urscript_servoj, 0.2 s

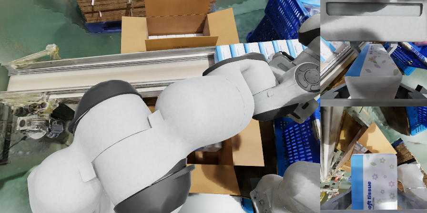R joints -28 9 12 -137 24 98 64, 341 -339 182, -53 59 -61, -75 -67 0, 48. L joints -61 28 -3 -104 11 146 21, 304 -298 213, 17 -18 -97, -74 -67 0, 48. Camera 49 80 906, 35 1 -94, -4 -100 -3
servoj([-0.4845, 0.1612, 0.2096, -2.3972, 0.4215, 1.7184, 1.1123]) # right
rq_move(97) # right
servoj([-1.0696, 0.4911, -0.0610, -1.8148, 0.1874, 2.5423, 0.3617]) # left
rq_move(99) # left

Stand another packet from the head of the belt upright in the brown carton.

servoj([-0.4845, 0.1634, 0.2121, -2.3947, 0.4164, 1.7170, 1.1101]) # right
rq_move(1) # right
servoj([-1.0691, 0.4894, -0.0619, -1.8144, 0.1877, 2.5413, 0.3613]) # left
rq_move(110) # left
